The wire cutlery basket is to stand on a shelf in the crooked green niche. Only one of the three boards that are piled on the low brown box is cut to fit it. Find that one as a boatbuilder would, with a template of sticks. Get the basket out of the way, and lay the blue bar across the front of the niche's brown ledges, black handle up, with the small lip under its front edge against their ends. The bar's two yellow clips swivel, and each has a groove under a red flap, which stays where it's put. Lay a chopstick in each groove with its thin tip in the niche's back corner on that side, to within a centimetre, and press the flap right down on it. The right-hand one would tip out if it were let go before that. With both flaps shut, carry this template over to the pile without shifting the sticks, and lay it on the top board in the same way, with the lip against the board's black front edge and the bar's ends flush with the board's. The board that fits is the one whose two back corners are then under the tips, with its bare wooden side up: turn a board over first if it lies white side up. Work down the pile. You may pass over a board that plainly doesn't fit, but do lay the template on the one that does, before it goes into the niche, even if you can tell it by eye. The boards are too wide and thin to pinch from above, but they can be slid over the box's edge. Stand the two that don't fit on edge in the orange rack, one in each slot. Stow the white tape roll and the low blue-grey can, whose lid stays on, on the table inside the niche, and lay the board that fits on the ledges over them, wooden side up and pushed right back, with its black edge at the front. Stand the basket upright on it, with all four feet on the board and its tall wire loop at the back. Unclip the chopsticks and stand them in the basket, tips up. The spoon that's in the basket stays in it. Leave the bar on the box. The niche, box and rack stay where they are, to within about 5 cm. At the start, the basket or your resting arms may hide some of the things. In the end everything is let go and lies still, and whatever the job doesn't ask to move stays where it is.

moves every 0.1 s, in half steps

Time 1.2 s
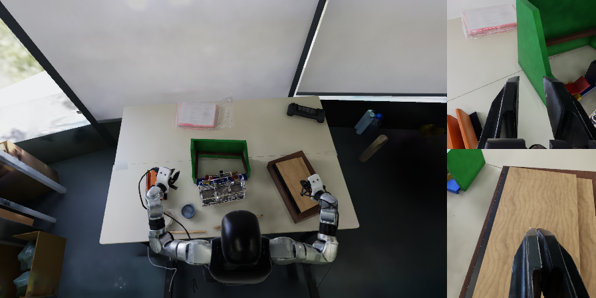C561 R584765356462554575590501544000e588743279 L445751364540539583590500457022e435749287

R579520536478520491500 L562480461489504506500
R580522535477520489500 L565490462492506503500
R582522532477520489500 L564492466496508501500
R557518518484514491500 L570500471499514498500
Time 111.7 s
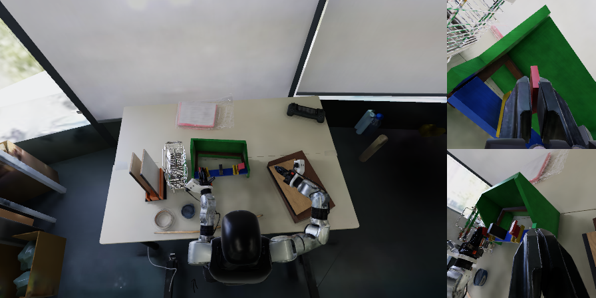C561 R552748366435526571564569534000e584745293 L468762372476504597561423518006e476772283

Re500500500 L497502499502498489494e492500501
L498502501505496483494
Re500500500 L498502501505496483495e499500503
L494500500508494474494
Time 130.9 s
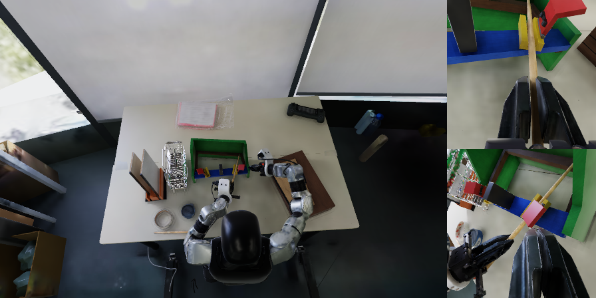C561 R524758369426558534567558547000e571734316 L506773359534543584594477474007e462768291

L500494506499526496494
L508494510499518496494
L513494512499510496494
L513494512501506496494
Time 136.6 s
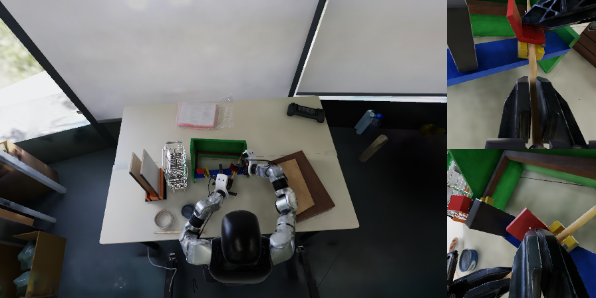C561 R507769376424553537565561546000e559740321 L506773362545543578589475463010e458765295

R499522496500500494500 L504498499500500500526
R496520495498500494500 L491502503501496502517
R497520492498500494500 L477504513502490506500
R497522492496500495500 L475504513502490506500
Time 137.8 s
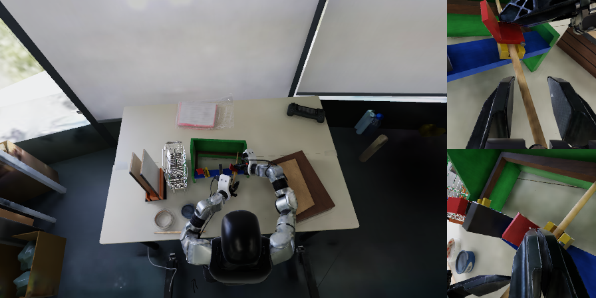C561 R508769376426555538567559546000e559740321 L510770360550542576587473458031e459765296

R522466473 L457444498500490506500
R519452476 L446434481501490508500
R491462457503490503516 L429438485502496512500
R472478440505486502516 L415448499503500514500
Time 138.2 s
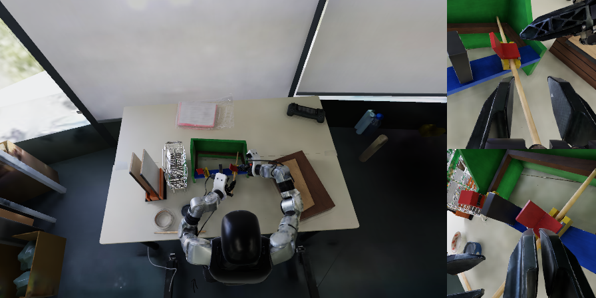C561 R510764371425556536566558547009e564740319 L504759357551543574586476455031e456762299

R463484439505486502511 L415464511503498514500
R457482439508484504515 L416464515501500510500
R452488432508482504514 L411464519502502512500
R452492430508480504507 L407462520502500512500
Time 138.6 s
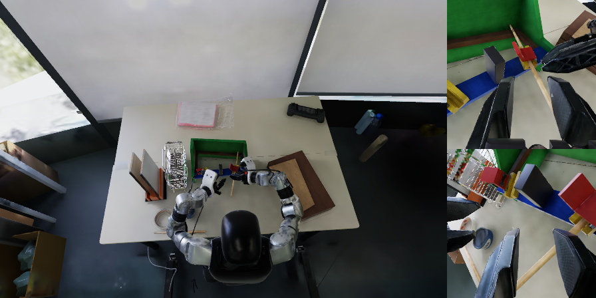C561 R503762360422554532561556556029e564745315 L493752356555545570583482447031e446753300

R455494433509478501500 L406462521502500512500
R457496435508476499500e480528490 L402460522502500512500e442430480
R461502438508478497500e480526492 L401460525505498513500e444426473
R466502440508476497500 L403456526507498513500
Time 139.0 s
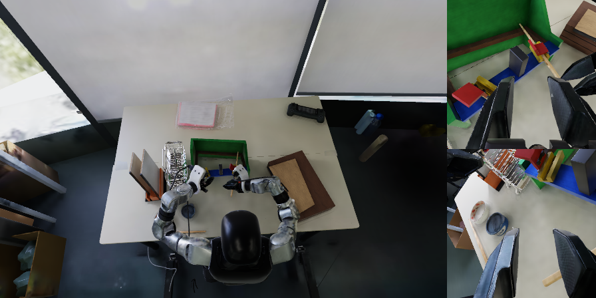C561 R496761349418552524553553566029e562750314 L481746356559549564578486439031e437742298

R472504444509476495500 L408452527508502512500
R471508442506474494500 L402454529509498514500
R472512444506472494500 L401454527509498514500
R472512444506472494500 L399452526509500514500
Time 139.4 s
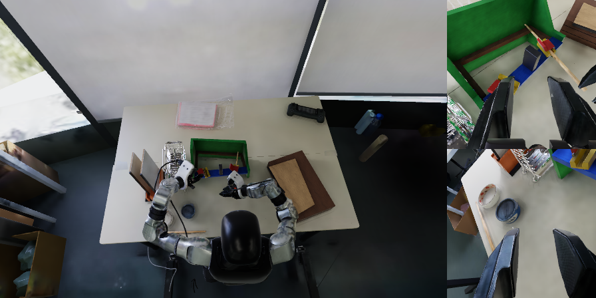C561 R491761340417554514544548576029e560750314 L470740358563551559572491431031e432732294

R473512448508472493500 L401452525511498513500
R470518445511470490500 L425470523510492511500
R464524436517468488500 L449484518507488508500
R461532431521468486500e479500507 L464486517508486506500
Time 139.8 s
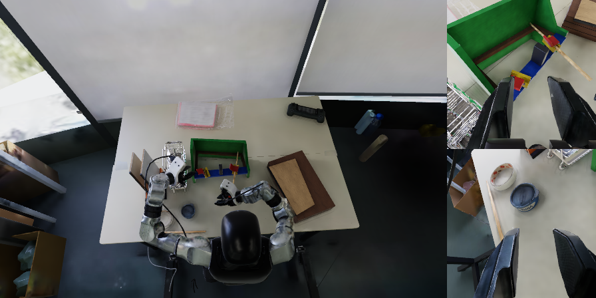C561 R486763329418558503531539587029e557751315 L464737359564553556569493428031e431726293

R459538434522468486500e477498508 L464484517508484506500
R473528459516480490500 L466482517508484506500
R471532460516482490500 L466484517508484506500
R465538455522480490500 L466484517508484506500
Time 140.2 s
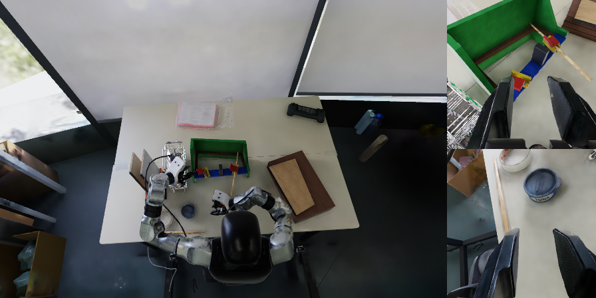C561 R480769321423563498520527594029e554750316 L464737359564553556569493428031e431726294

R469532462519484493500 L466484517508484506500
R473534465521486493500 L466484517508484506500
R471536466521486493500e472504499 L467484514510484505500
R469536462521484493500e470504500 L467484514510484505500
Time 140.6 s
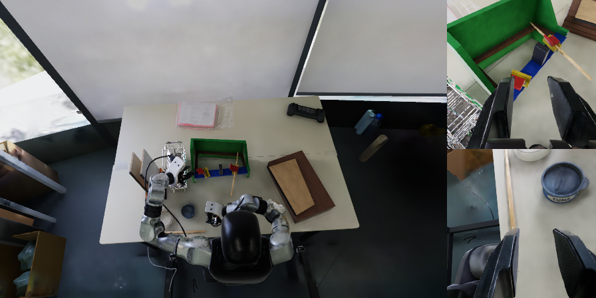C561 R475774314426567498511515598029e548752316 L463737359564553556569493428031e431726294

R479524476513490495500 L467482516510486505500
R482520479511492496500 L467478516510486505500
R483518483511494496500 L467482516508484506500
R483518483511494496500 L467484516508484506500
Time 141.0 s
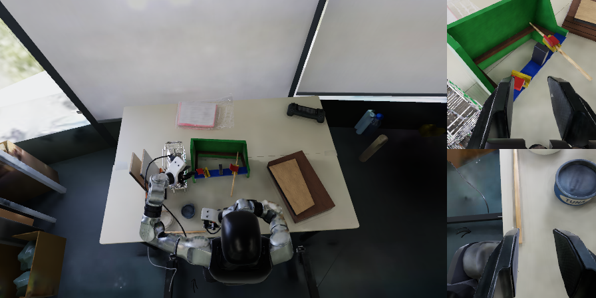C561 R472778310428570498505508600029e545752316 L463737359564553556569493428031e431726294

R485516486509494497500 L466482517508484506500
R487514488508496499500 L467482516510484505500
R488512490508496499500 L466484517510484505500
R487510488506496500500 L467482516510484505500
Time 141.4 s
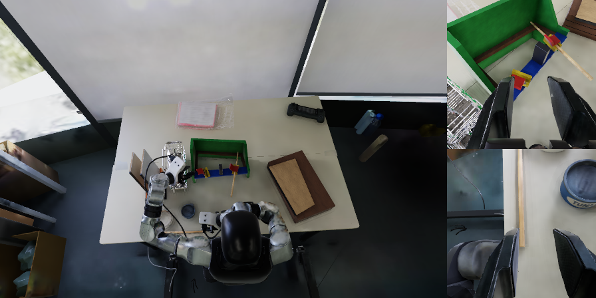C561 R471780308430571499502503600029e543752316 L463737359564553556569493428031e431726294

R486510486506496498500 L467480516510486505500
R488510491 L467482516508486506500
R492506494 L467482516508484506500
R495504498 L466484517508484506500
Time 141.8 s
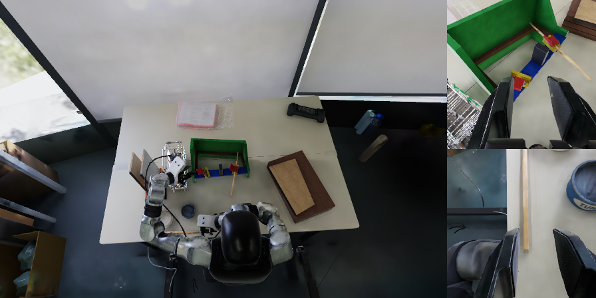C561 R470781307430572500500501600029e541753315 L464737359564553556569493427031e431726294

R495502498 L465484515508484504500
R495502498 L467484514510484505500
R495500498 L467484516510484505500
R496500499 L467480516510484505500
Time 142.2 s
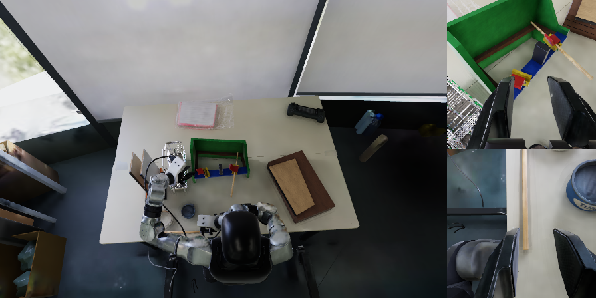C561 R470781307431572500500500600029e541753315 L463737359564553556569493428031e431726293

R495500498 L467480516510486505500
R495500498 L467480516510486505500
R496500499 L467482516510484505500
R495500498 L467482516508484506500
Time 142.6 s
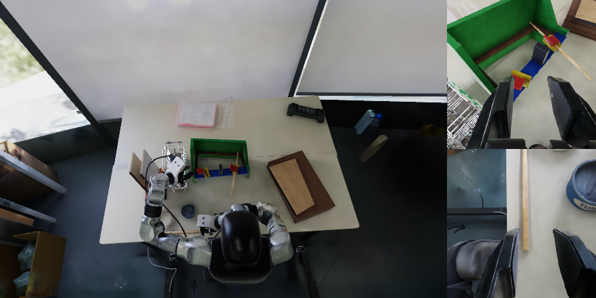C561 R470781307431572500500500600029e541753315 L463737359564553556569494428031e431726294

R495500498 L467482516508484506500
R495500498 L467482514508486504500
R495500498 L465484515508484504500
R495500498 L466484517510484505500
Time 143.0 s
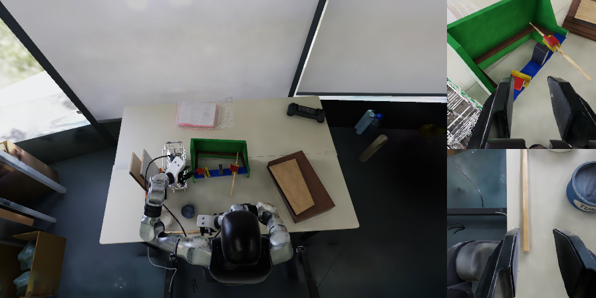C561 R469781307430572500500500600029e540753315 L463737359564553556569493428031e431726294

L466484517510484505500
L467482516510484505500
L467482516510486505500
L469482513508486506500
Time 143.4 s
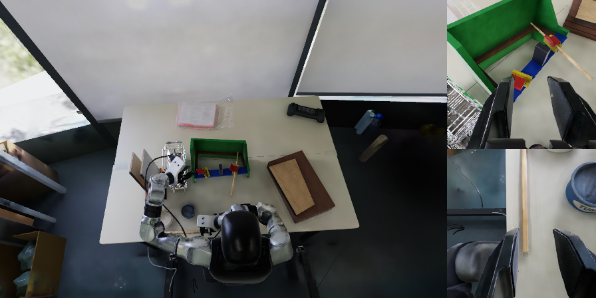C561 R469781307430572501501500600029e540753315 L463737359564553556569494428031e431726294

L467482516508484506500
L467484516508484506500
L466484517508484506500
L467484516508484506500
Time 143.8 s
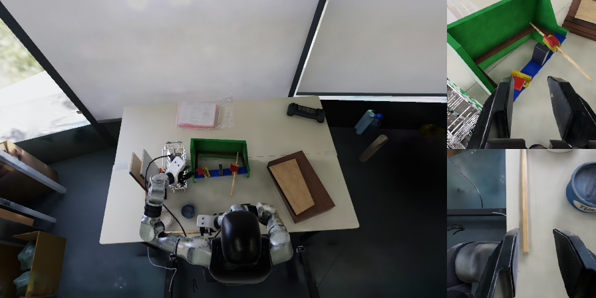C561 R469781307430572501501500600029e540753315 L464737359564553556569493428031e431726294

R493516492501498502500 L467484516510484505500
R484530485501496502500 L467482514510484505500
R481540488 L467482514510486505500
R483540495 L469480515510486503500
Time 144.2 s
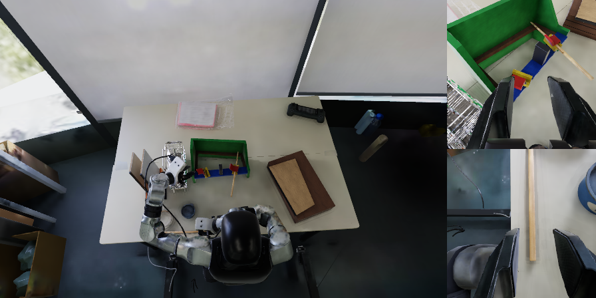C561 R467786305430571499499500600029e540754314 L463737359564553556569494428031e431726293

R488538502 L467482516510484503500
R492522501 L466482517508484506500
R492518501 L467482516508484504500
R493516498 L467484516508484506500
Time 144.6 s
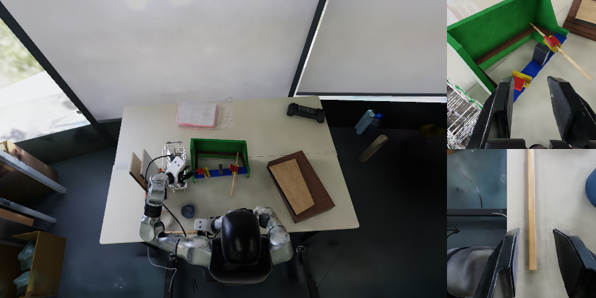C561 R465791305430571500499500600029e539755313 L463736359564553556569494428031e431726294

R494516500 L467486514508484504500
R494516500 L467484514508484506500
R493516498 L467484516508486506500
R493516498 L467482516510486505500
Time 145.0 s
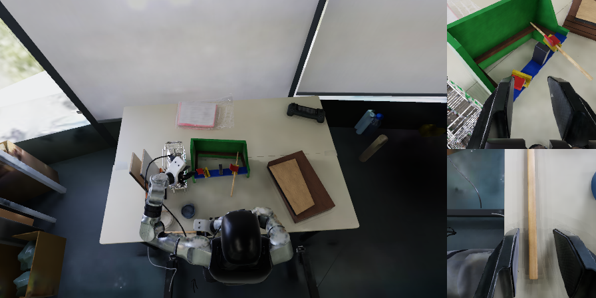C561 R464793305429570500500500600029e538756312 L463737359564553556569494428031e431726294

R496514499 L467482516510484505500
R502512499501500496471 L466484517510484505500
R506512500500500494471 L467482516510484503500
R509512495498498494486 L467484514508484504500
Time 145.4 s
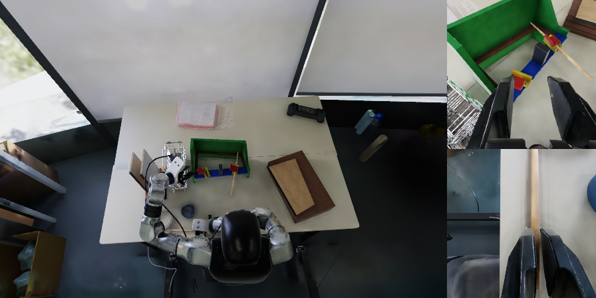C561 R462793306428569502501498600006e538756312 L463737359564553556569494428031e431726294

R509512495498498494495 L467482514508484504500
R511512494498498494495 L467484514508486504500
R511512494498498494495 L467482516508486506500
R511512494498498494495 L467482516510484505500
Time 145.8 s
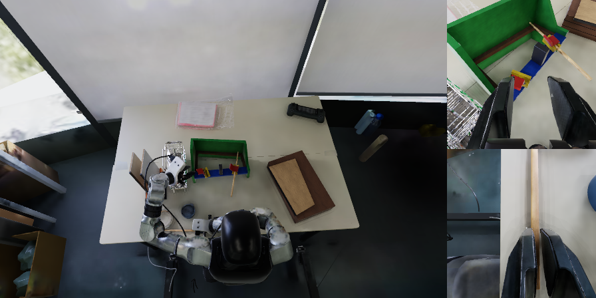C561 R462793306428569501501499600006e538756312 L463737359564553556569493428031e431726294

R511512494498498494495 L467484516510484505500
R511512494498498494495 L467482516510484505500
R511512494498498494495 L469480515510486505500
R509512495498498494495 L469480515510486505500
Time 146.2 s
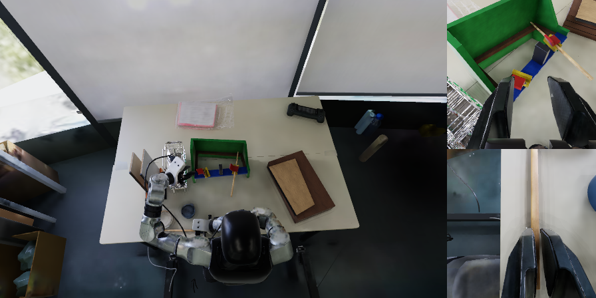C561 R462793306427569501501499600006e538756312 L463737359564553556569493428031e431726293

R509510495498498494495 L467482516508486506500
R507508495 L467482516508484506500
R507508495 L467482516508484506500
R507510495 L466484517510484505500
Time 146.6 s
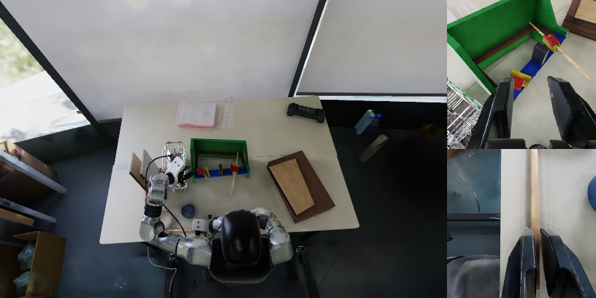C561 R462793306427569501501499600006e538756312 L464737359564553556569493427031e431726294

R507510495 L466484517510484505500
R507508495 L467482516510484505500
R507508495 L467480516510484505500
R507510495 L467482514510486505500
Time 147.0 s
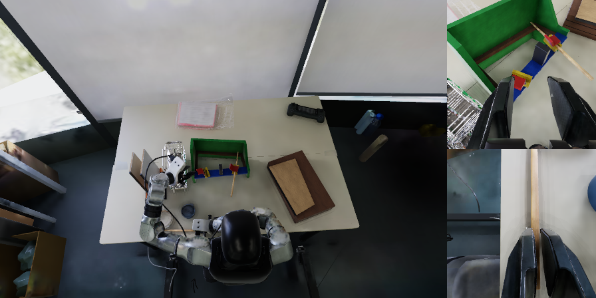C561 R462793306427569501501499600006e538756312 L463737359564553556569494428031e431726294

R507510495 L467482514508486504500
R507510495 L467482516508484506500
R507508495 L467482516508484506500
R507508495 L467484516508484506500
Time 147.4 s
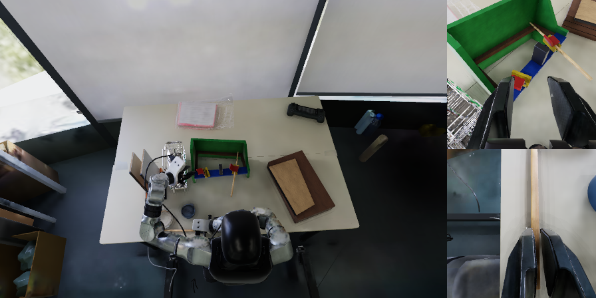C561 R462793306427569501501499600006e538756312 L463737359564553556569493428031e431726294

R507508495 L467484516510484505500
R507510495 L467484516510484505500
R507510495 L467482516510486505500
R507510495 L469480515510486503500
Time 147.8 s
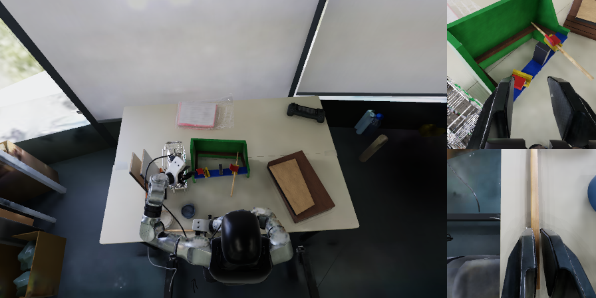C561 R462793306427569501501499600006e538756312 L463737359564553556569494428031e431726293

R507508495 L467482516510486505500
R507508495 L467482516508484506500
R507508495 L467482516508484506500
R507510495 L467484514508484504500
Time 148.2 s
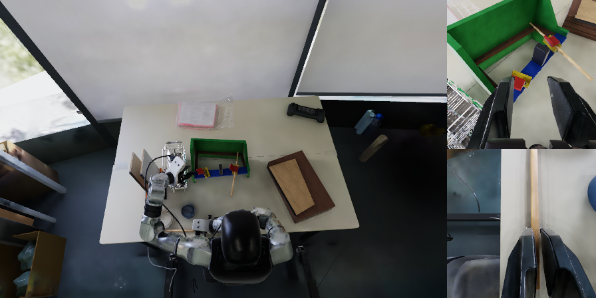C561 R462793306427569501501499600006e538756312 L463737359564553556569494428031e431726294

R507510495 L467486514508484504500
R507510495 L467484516510484505500
R507508495 L467480516510484505500
R508508497 L469482515510486505500
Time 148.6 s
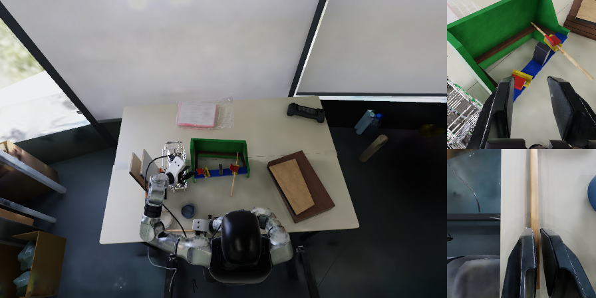C561 R462793306427569501501499600006e538756312 L463737359563553556569494428031e431726294

R507508495 L469482515508486504500
R508482497 L467482516508486504500
R509454501497500499495 L467484516508484504500
R507434519495510510495 L467486514508484506500
R498418537495520523495 L467484514510484505500
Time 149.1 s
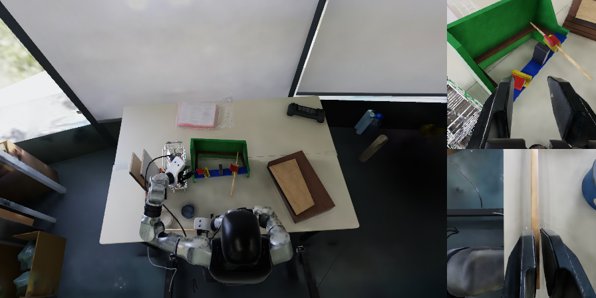C561 R465789307429570501502501600006e539755313 L463737359564553556569493428031e431726294

R493414547494528530495 L467482514510486505500
R497416550492530531495 L467480516510486505500
R499416556491532533495 L467480516510484505500
R499416558492532532495 L467482516508484506500
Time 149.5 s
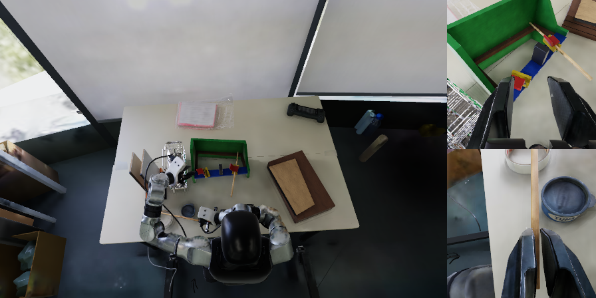C561 R466778315421560511519508598006e544756312 L463737359564553556569494428031e431726294

R500416559492532531495 L467484516508484506500
R500416559491532529495 L467484516508484504500
R504420560490534527495 L467484514508484504500
R508424559490536527495e490508491 L467484514508484504500
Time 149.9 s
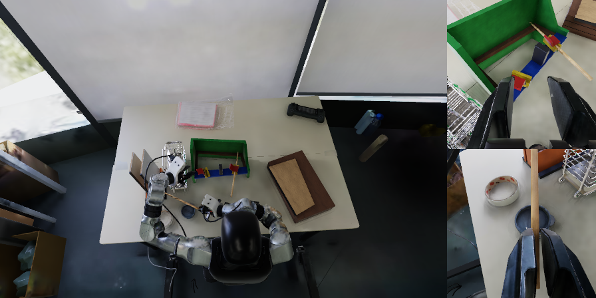C561 R467766325417550524537516592006e545757311 L463737359564553556569494428031e431726294

R513432555490536527495e491512486 L467484516510484505500
R518440555492536524495 L467484516510484505500
R526450554494538524495 L467482516510486505500
R526456550494538525495 L469480515510486503500
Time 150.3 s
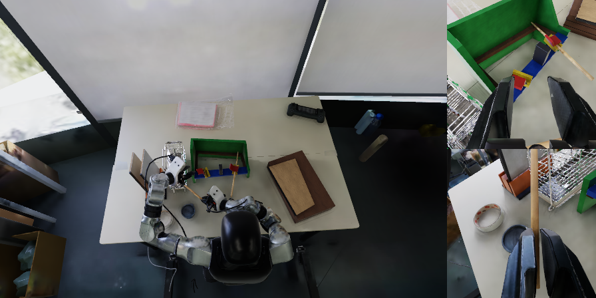C561 R471760334419542539553526581006e545760308 L463737359563553556569494428031e431726293

R534468547495540523495 L467482516508486504500
R540478547497542522495 L467482516508484506500
R544488546499544522495 L467484516508484506500
R544494546503542520495 L467486514508484506500
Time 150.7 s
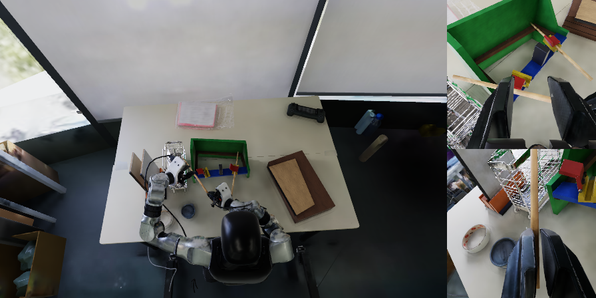C561 R478760340426537556567536565006e547764302 L463737359564553556569493428031e432726294

R537494544504536516495 L468502518501490515490
R529496540504530511495 L469518522492496526490
R519498536499524504495 L465534527484498533485
R513502536495522498495 L461548527479496537490
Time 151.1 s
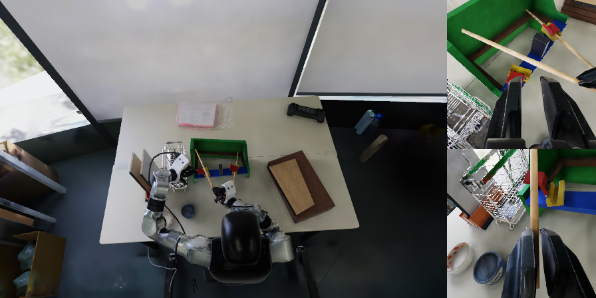C561 R483762347435535568576539552006e548766298 L465740360561564547563496423015e434724299

R506506534486516486495 L460554525479496537489
R499506534482512479495 L460552525480496539493
R496504518485504486495 L461530522490492527500
R497508514482504485495 L459522523494492525495
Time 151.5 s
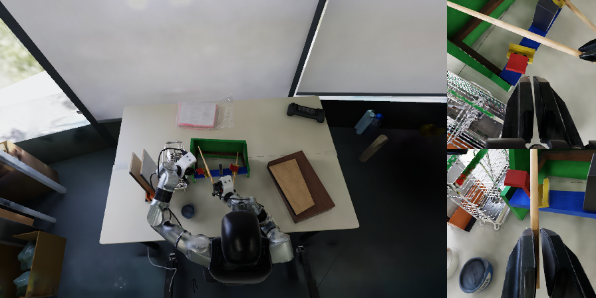C561 R484764352444548568583534544006e542763304 L464749362551579532559495420002e438722305

R495504515484504485495 L463520522495494523500
R491502516483502483495 L466518525495496523500
R495502510488502490495 L465508521500492517500
R494500508489502493495 L465504521504490516500
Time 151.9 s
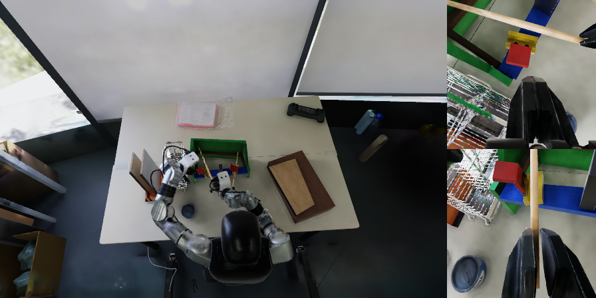C561 R483766354451559564587529540006e539760308 L464754362545586524556493418000e441721309

R494498508492502494495 L468502522504492516500
R491494510491500493495 L472502523504494516500
R493496509491502493495 L470502523504492516500
R491496510491502493495 L469504522504492516500e509482507
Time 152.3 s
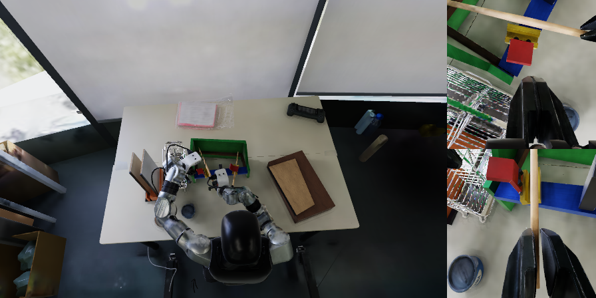C561 R483767355455566560589526538006e536757311 L464757363539590519554494416000e443721311

R493496509491502493495 L469502522503492514500e509480507
R494492506 L473498518505492509500
R494492502 L473496518508490506500
R496488501 L475488520512490504500
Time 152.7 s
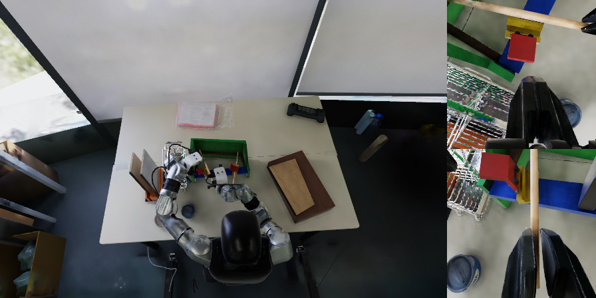C561 R483768356458570558590524537006e535755312 L463758363536592515553493416000e444719312

R494486502 L475486520512490504500
R494486502 L475486520511490502500
R494486502 L475486520511490502500
R494486502 L475484520511490502500
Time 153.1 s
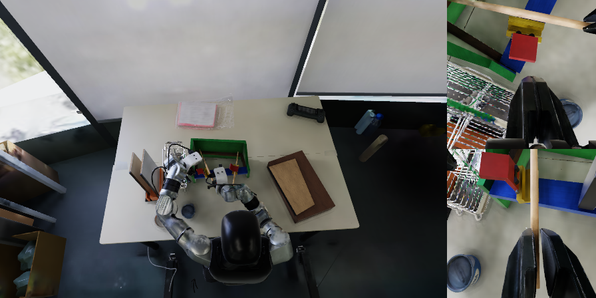C561 R483768356458570558590524537006e535755312 L463758363536592515553493416000e444719312

R494486502 L477486519512490504500
R494486502 L477486519512490504500
R494486502 L478486521512490504500
R494488502 L475484520511488502500
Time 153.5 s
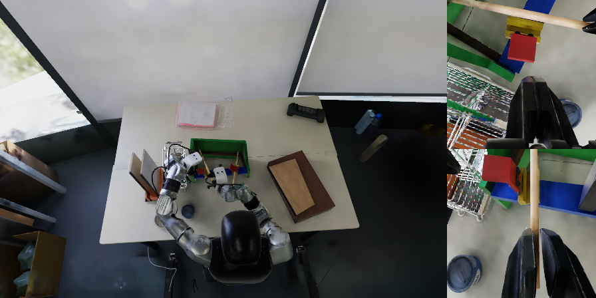C561 R482767356457569558590524537006e535755312 L463759363536592515553493415000e444719312

R496492501 L475484520511488502500
R498496501 L475484520512488504500
R498496501 L475484520512488504500
R498496501 L476484521512490504500
